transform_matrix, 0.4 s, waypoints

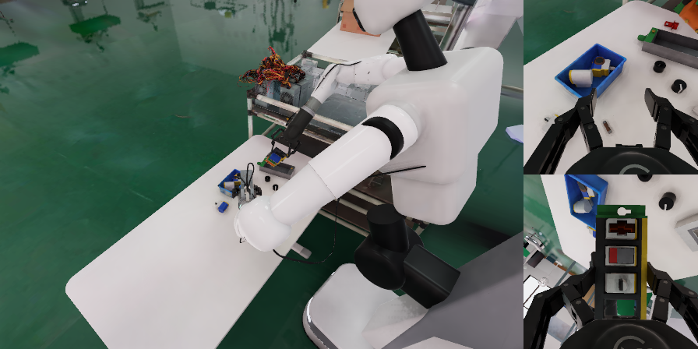R 467 9 201, 8 72 -69, -79 -38 -48, 64. L 473 196 122, 66 -53 -53, -63 -77 -2, 64. Camera -136 689 997, 50 -49 -71, -69 -72 0
right matrix: 0.608 -0.790 0.078 0.467 -0.585 -0.379 0.717 0.009 -0.537 -0.482 -0.693 0.201; gripper: 0.064
left matrix: 0.400 -0.634 0.662 0.473 -0.348 -0.773 -0.530 0.196 0.848 -0.018 -0.530 0.122; gripper: 0.064

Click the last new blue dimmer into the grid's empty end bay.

right matrix: 0.608 -0.790 0.078 0.466 -0.584 -0.379 0.718 0.009 -0.537 -0.482 -0.692 0.201; gripper: 0.048
left matrix: 0.716 -0.315 0.623 0.500 -0.126 -0.936 -0.329 0.263 0.687 0.157 -0.710 0.094
